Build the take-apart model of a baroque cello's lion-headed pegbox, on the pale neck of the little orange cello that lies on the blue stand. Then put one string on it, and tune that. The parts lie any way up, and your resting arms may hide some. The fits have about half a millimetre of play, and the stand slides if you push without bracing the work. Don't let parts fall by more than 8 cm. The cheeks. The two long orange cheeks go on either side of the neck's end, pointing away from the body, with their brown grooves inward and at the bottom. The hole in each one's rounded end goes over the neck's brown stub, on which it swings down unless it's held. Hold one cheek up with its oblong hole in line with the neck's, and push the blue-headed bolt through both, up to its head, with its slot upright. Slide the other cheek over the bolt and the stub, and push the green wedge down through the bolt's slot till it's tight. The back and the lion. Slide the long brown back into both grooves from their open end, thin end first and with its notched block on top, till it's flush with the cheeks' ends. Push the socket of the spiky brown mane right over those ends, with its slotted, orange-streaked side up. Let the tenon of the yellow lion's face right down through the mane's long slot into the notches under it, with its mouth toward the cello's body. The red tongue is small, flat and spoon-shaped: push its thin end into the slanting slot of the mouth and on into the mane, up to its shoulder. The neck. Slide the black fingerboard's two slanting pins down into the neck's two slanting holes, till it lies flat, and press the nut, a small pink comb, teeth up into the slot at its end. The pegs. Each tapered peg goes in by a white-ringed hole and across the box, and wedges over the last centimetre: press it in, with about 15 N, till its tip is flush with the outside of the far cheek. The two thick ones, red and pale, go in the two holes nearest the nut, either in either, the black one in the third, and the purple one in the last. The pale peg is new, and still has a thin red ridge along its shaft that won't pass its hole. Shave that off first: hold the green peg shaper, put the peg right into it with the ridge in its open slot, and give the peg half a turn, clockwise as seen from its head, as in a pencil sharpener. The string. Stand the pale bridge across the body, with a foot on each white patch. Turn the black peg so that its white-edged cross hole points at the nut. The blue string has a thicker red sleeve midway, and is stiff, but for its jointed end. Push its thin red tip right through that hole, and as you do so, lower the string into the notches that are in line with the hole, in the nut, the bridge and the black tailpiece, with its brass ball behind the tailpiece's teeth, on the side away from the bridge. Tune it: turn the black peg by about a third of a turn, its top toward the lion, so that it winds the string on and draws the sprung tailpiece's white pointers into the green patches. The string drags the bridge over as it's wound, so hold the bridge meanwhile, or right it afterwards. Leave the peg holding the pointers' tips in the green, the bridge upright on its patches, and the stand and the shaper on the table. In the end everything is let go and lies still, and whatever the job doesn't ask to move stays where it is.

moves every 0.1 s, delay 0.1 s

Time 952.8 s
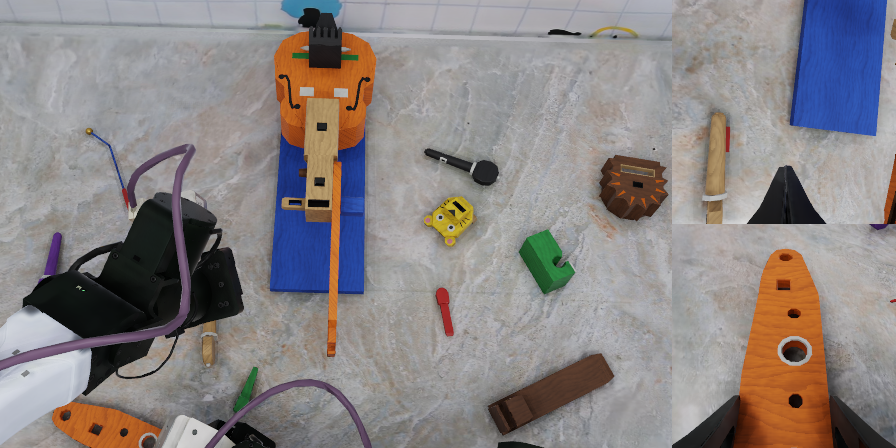C562 R459701285419551530535500594045 L473686331529582549592462509000

R500485499
R501488499
R500486499
R499485500
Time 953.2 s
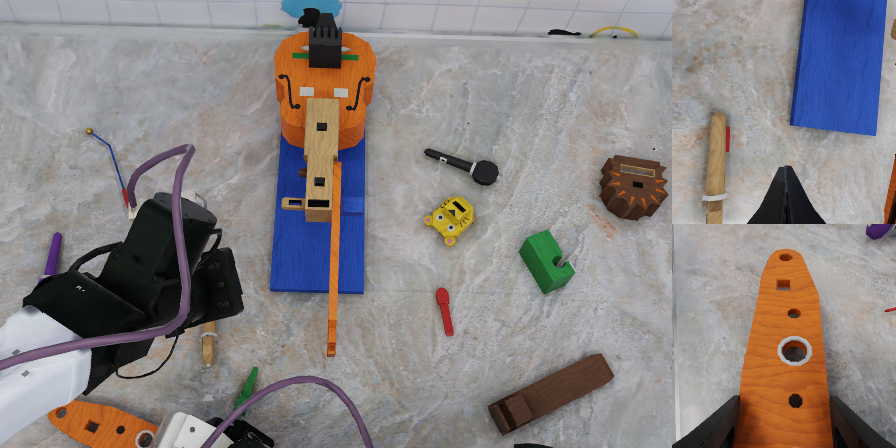C562 R459701285420552530535500594045 L473686331529582549592462509000

R499485500
R499488500
R499494500
hold
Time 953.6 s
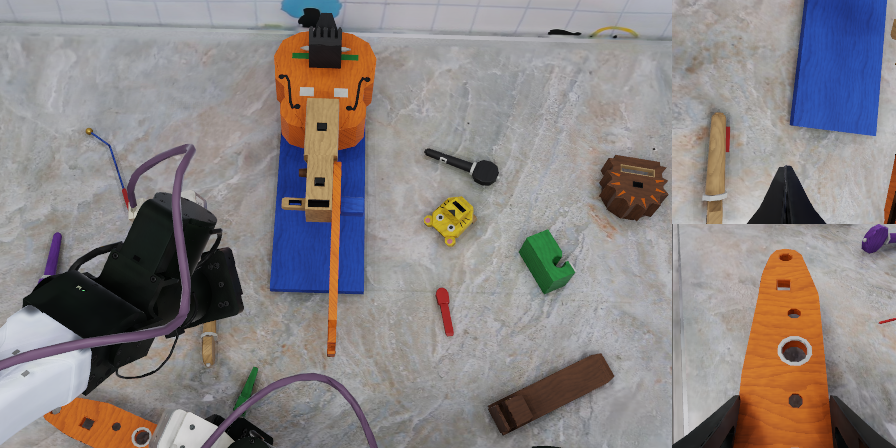C562 R459697285419550530535500594045 L473686331529582549592462509000

hold
hold
R517503494504497486490 L505496490490501493539
R534504488508495473490 L510491480479502486539
R543491486513493467490 L512474479470501477524
